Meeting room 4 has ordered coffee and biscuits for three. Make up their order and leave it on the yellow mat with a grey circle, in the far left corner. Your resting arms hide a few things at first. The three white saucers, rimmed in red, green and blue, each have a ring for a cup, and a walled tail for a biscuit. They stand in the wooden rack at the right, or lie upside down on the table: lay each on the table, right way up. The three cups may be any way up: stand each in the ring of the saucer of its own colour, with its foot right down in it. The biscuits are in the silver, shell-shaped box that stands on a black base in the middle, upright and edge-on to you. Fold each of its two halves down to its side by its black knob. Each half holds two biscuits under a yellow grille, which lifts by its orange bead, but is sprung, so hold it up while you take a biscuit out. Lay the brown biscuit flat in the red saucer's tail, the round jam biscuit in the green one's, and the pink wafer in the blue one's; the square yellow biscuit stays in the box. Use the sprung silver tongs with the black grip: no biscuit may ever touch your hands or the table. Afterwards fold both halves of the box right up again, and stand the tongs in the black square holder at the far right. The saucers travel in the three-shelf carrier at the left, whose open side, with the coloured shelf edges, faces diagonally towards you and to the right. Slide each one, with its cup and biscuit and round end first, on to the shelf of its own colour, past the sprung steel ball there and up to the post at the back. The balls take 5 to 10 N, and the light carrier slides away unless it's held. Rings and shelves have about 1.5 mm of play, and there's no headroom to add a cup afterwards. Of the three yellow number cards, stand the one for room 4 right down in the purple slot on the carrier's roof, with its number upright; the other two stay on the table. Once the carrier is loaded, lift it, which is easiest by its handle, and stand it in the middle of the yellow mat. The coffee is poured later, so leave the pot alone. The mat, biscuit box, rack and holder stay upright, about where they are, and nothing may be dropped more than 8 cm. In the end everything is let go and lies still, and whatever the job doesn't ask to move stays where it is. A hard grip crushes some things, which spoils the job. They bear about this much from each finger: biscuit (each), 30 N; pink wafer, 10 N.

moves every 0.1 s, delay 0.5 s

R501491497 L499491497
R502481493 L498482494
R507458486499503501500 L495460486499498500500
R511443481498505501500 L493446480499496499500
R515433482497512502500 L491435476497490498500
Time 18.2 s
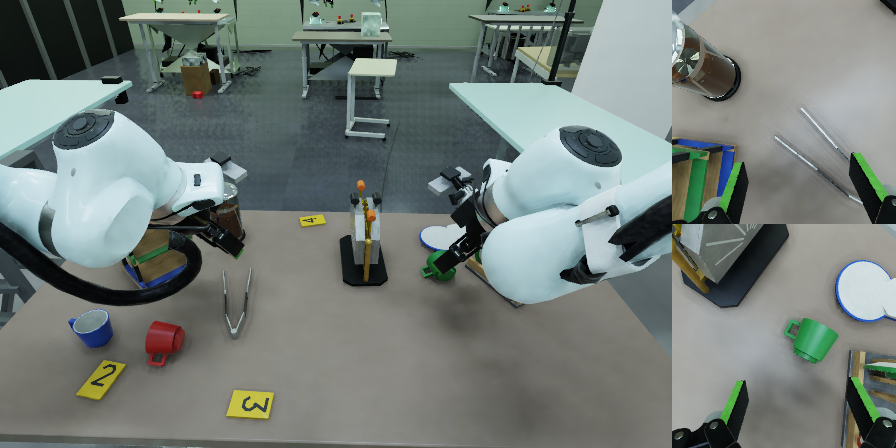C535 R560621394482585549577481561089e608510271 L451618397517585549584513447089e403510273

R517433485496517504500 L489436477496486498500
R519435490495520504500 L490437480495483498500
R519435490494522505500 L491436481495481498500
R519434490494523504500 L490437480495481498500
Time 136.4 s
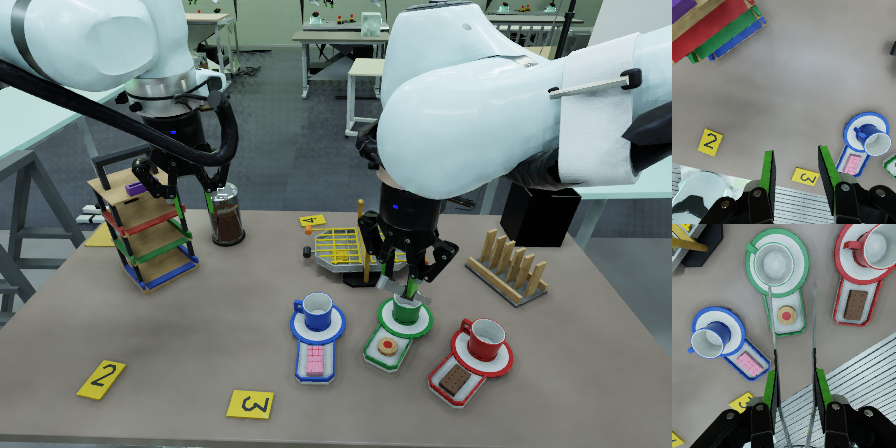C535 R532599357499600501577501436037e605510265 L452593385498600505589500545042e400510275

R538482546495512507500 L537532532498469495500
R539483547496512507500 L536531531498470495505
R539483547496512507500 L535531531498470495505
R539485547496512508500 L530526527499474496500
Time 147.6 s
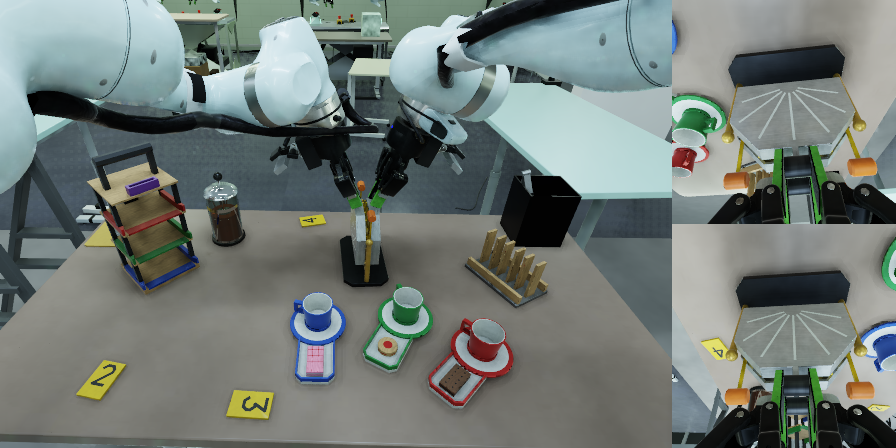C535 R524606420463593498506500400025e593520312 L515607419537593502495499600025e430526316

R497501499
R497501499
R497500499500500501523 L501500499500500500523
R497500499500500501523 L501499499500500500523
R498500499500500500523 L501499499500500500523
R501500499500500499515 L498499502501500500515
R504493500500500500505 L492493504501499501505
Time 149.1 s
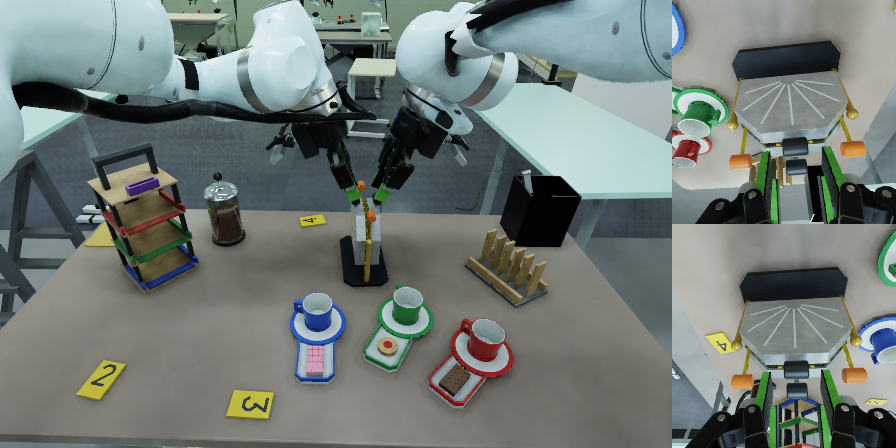C535 R527597420462592499506501400048e594519311 L512597420537593503495499600048e429526317

L476539540499494506506
L479543535499495505507
L481545532499496505500
L486539525499496504500
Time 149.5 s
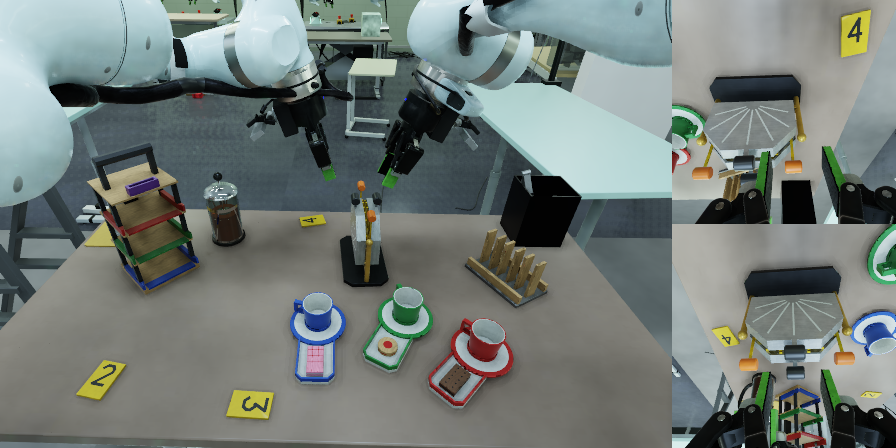C535 R528593420462593498506500400048e595518309 L498604440527596504484500599048e430535327

L490532520500497503500
L493518512
L495510508500499501500
L497503504
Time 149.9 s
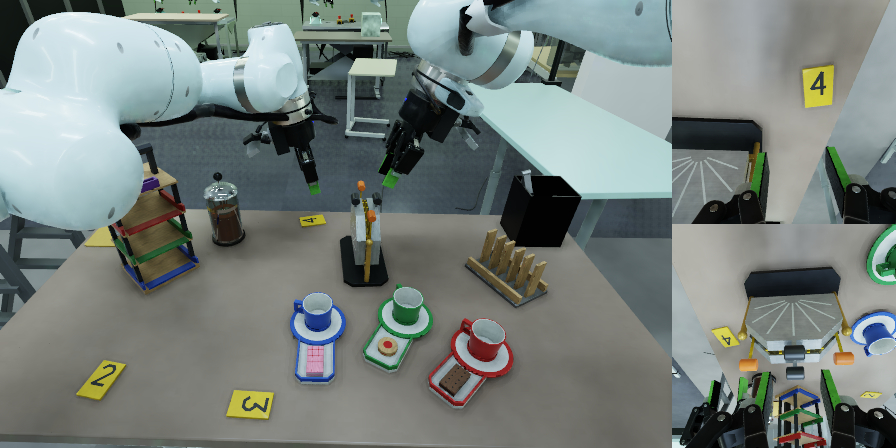C535 R529593420462593498506500400048e595518309 L489623454519598504477500597056e433548338

L498501502
hold
L500498500
hold
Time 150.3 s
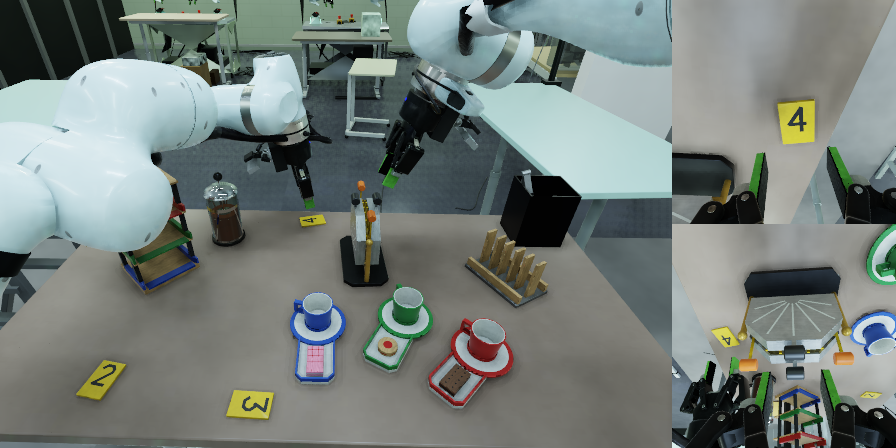C535 R529593420462593498506500400048e595518309 L487630458517598504475500597056e434555343

hold
hold
hold
L500508500
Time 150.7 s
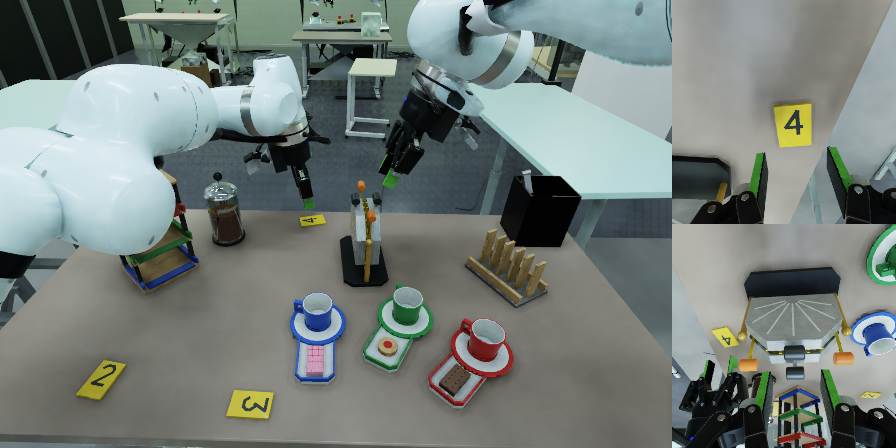C535 R529593420462593498506500400048e595518309 L487631459517598504475500597056e434557343

L500517500
L502529502501499501500
L503534503
L503527502
L501517502
L501506501500500499460
L501502501500500499460
L501501501500500499460
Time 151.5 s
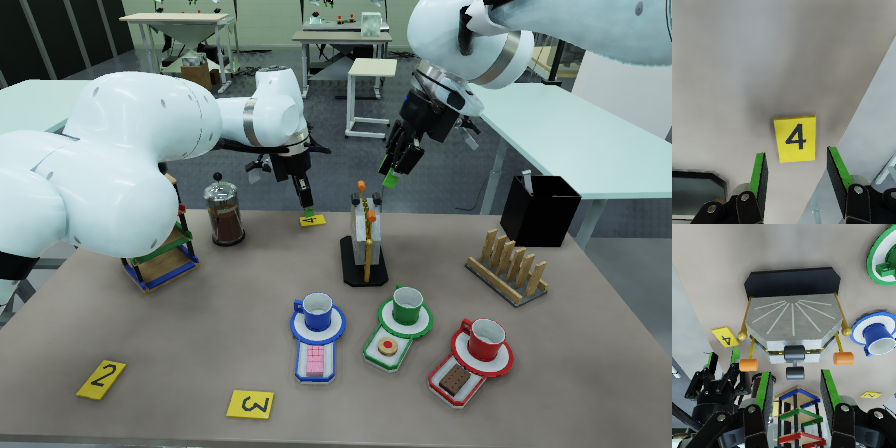C535 R529593420462593498506500400048e595518309 L487642459516599504474500597056e435559344

L500500501500500500460
L500500501500500500460
L500501501500500500460
hold
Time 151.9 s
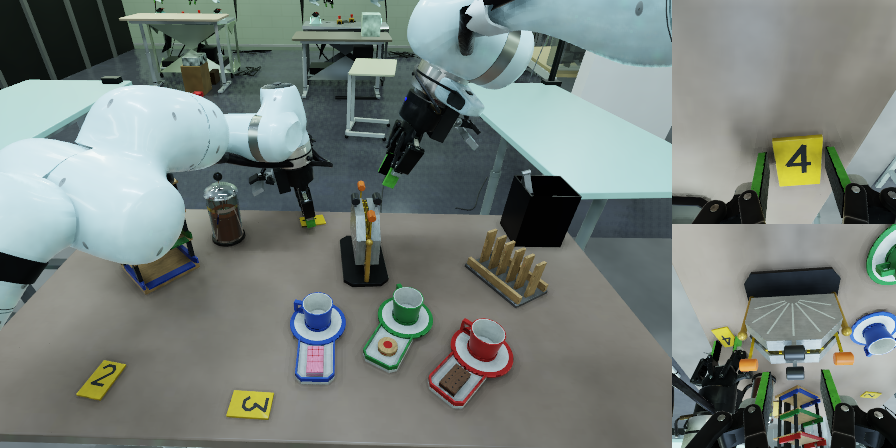C535 R529593420462593498506500400048e595518309 L488645459516599504474500596042e435561344

hold
hold
L500492500
L500484500
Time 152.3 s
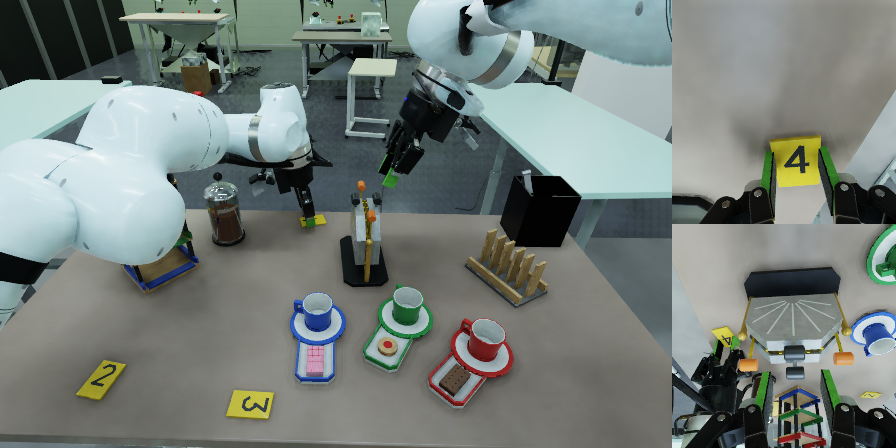C535 R529593420462593498506500400048e595518309 L488645459516599505474500596041e435561344

L499465498500501501490
L497453497
L487443489499505508490
L478442482497509514490
L474442477497510517490
L472443477498511518490
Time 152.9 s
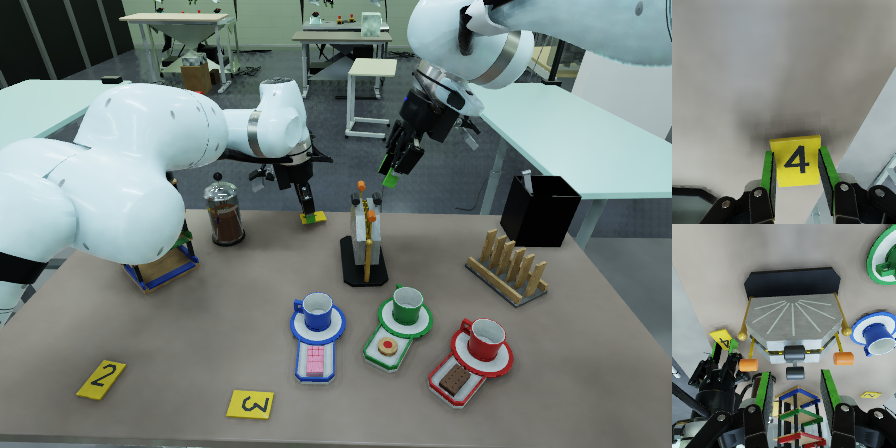C535 R529593420462593498506500400048e595518309 L488639459516599505474500597041e435559344

L468447475498512520490
L467447473499512521490
L464450471500514523490
L461453469501515524490
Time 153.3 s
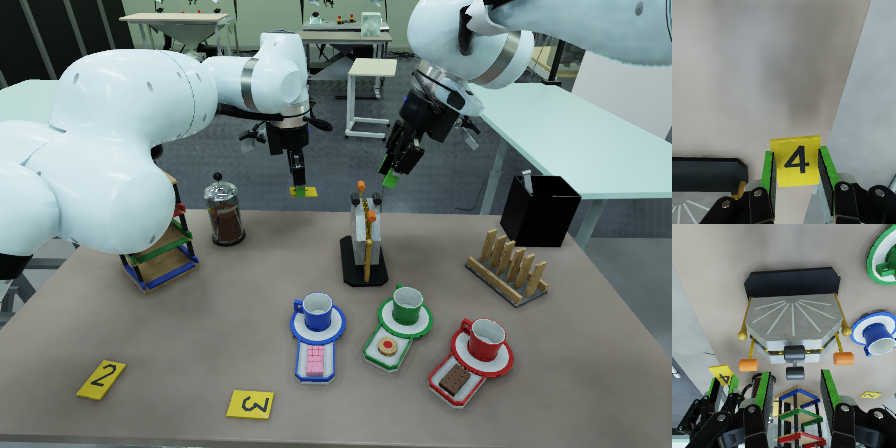C535 R529593420462593498506500400048e595518309 L480614453500600501485499599041e435553341

L458458465503516526490
L457461465505517526490
L456468463508517526490
L455472464509518526490
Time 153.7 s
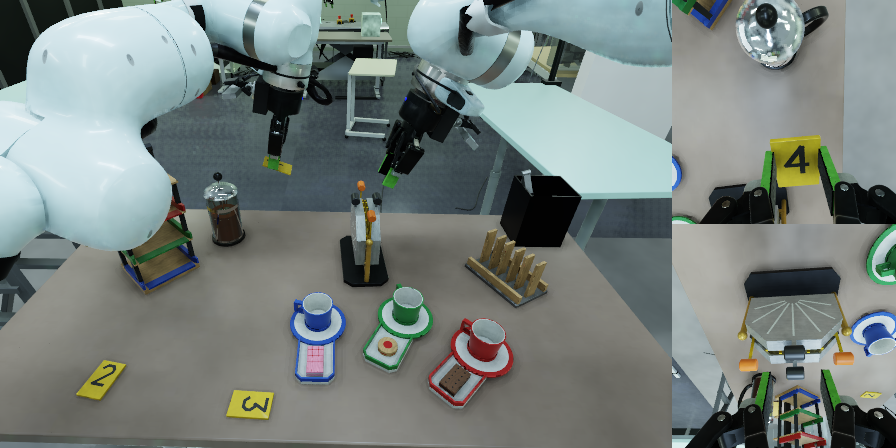C535 R529593420462593498506500400048e595518309 L464590441466594503508499600041e436541330

L455481464511518526490
L456487464513518525490
L457498464514518523490
L458506464515519522490
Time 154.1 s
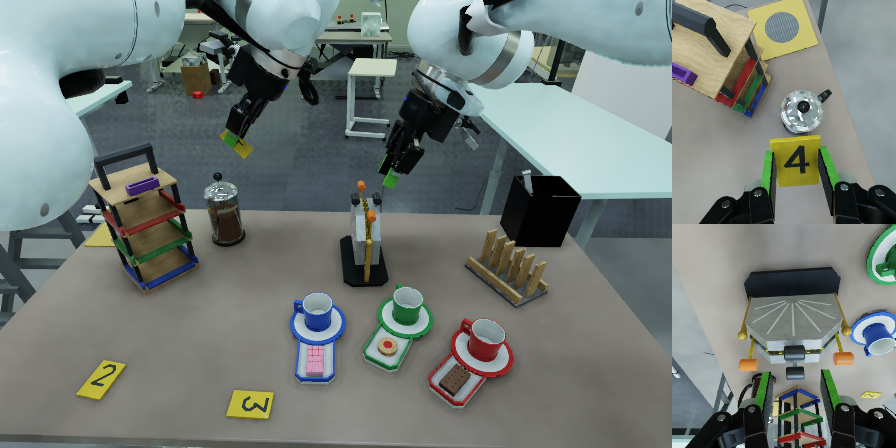C535 R529593420462593498506500400048e595518309 L449575429440578518528499596041e431525312

L464512470514516519490
L470512475512514516490
L481507486508509510490
L489505490505506506490
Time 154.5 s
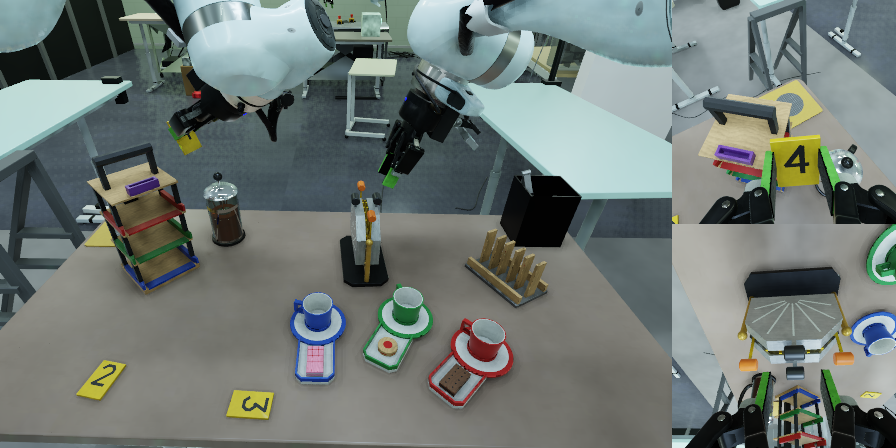C535 R529593420462593498506500400048e595518309 L431568414424546546552499586041e412512290

L497501496502503502490
hold
hold
hold
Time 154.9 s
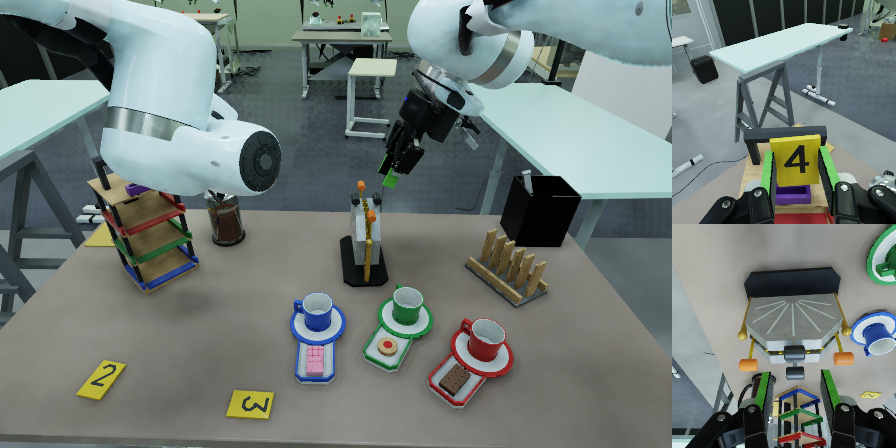C535 R529593420462593498506500400048e595518309 L418573404428519566568500574041e396510277

hold
hold
hold
hold
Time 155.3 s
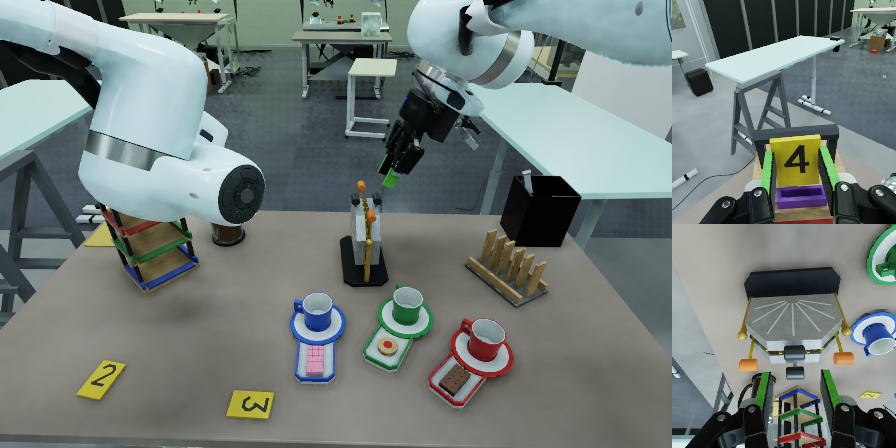C535 R529593420462593498506500400048e595518309 L417573403429517568569500573041e394510275

hold
L501505500501500501490
L502511501501499503490
L502515501
L502514501
L501510500
L500509500
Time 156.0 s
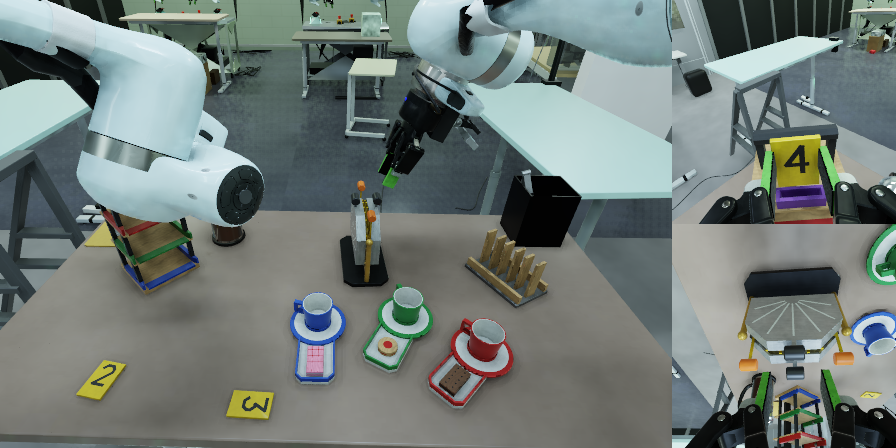C535 R529593420462593498506500400048e595518309 L417573403429517568569500572041e395510276

L500507500
L500503500
hold
hold
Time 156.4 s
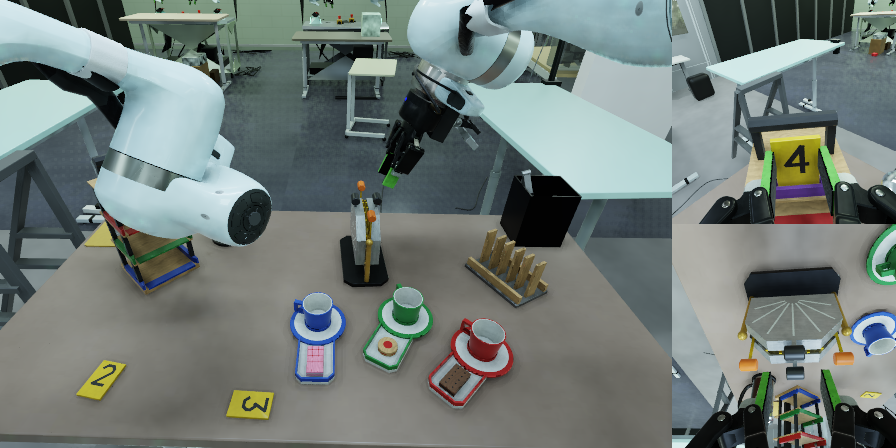C535 R529593420462593498506500400048e595518309 L418579403428515568568501573041e398510278

hold
hold
L500500500500500500517
L500500500500500500517
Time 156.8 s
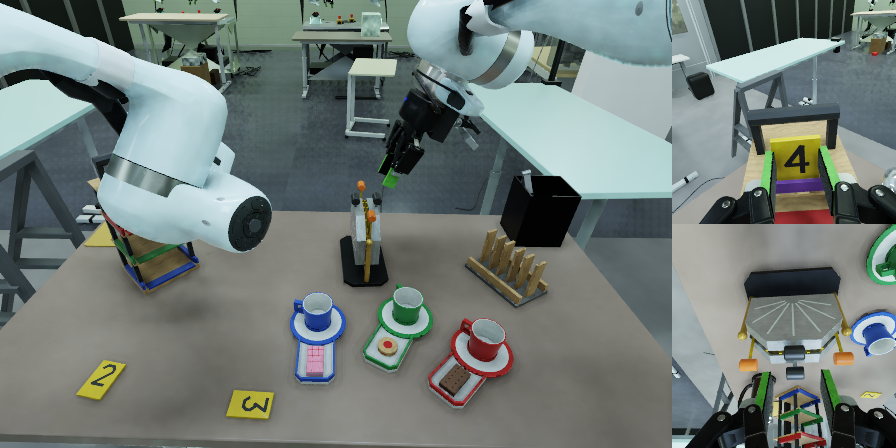C535 R529593420462593498506500400048e595518309 L418580403428515568568501573041e399510279

L500500500500500500517
L500499500500500500517
L506495495500500500508
L511492491
R498500494501497497500 L518482482498497498500
R495500488501493494500 L521475478497493496500
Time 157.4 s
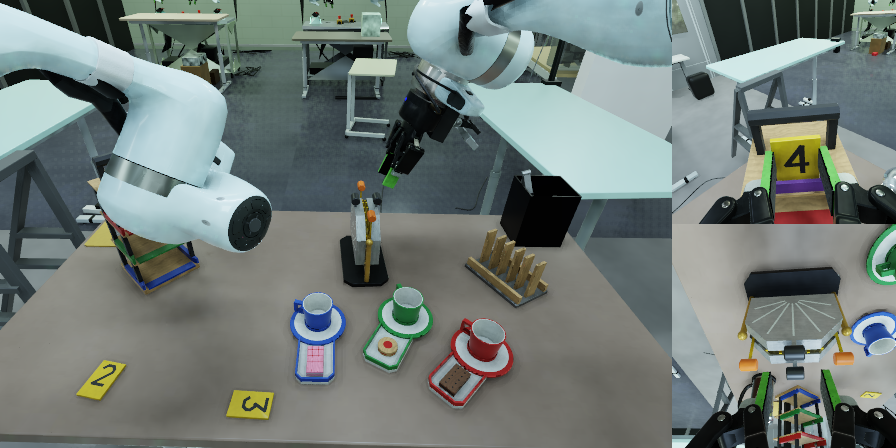C535 R529593420462593498506500400048e595518309 L418580403428515568568501573054e398510278

R488500474503486488500 L511469489493484490500
R485500466504480484500 L498472503490476486500
R482503459506477482500 L489478515489473482500
R483505459507476482500 L492483514491474482500
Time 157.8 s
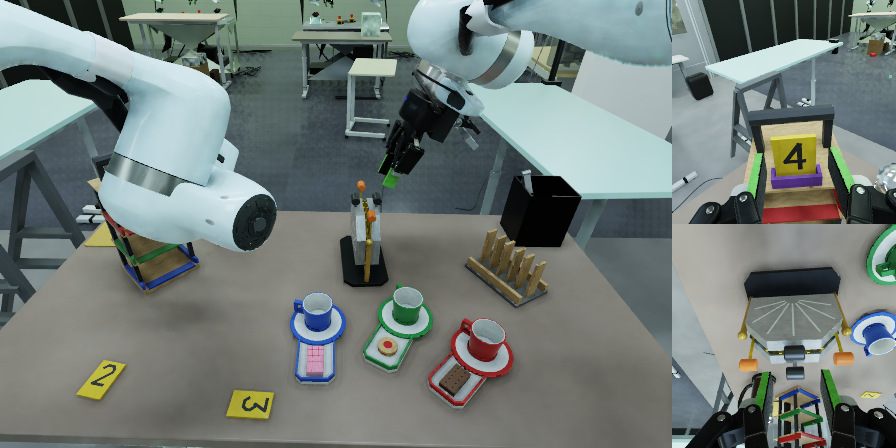C535 R528593418465594497509501400048e595518308 L423575398427517566567500574058e399510278

R484512459509476482500 L494488509493474482500
R483515459510476483500 L493489511494474482500
R483519459513476484500 L493493513496475481500
R483521461514476486500 L494495512498475480500
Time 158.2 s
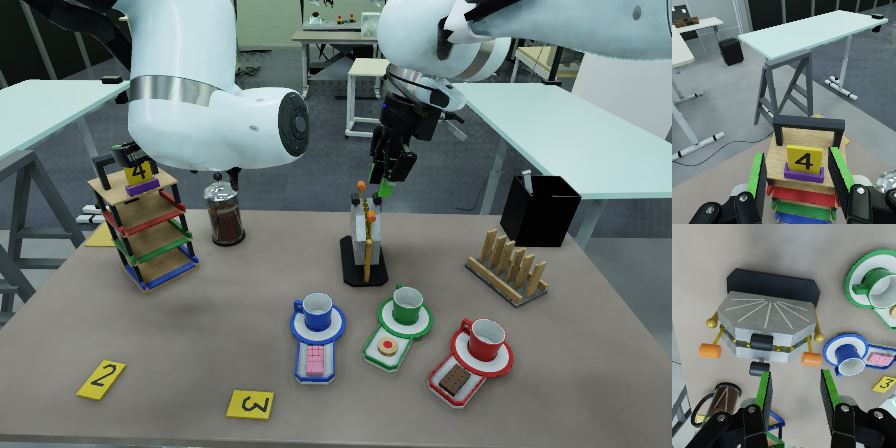C535 R522593406485599496535502406048e592517304 L422565399416537541543498590058e404510282

R483524460516476488511 L494497512500474480494
R483526460516476489511 L494499513501474481494
R482530460518475490518 L495503513504475481490
R481532460519475492509 L495505513506475481495
